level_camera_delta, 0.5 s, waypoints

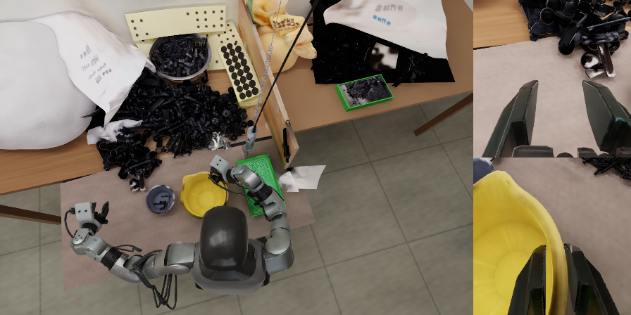R -85 1011 282, -73 67 16, 46 29 84, 14. L -484 964 158, -6 57 82, 100 0 8, 39. Camera 1108, 1 94 34, 100 -1 0

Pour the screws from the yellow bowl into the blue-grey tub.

R502519501499500500486 L500500500500500500501
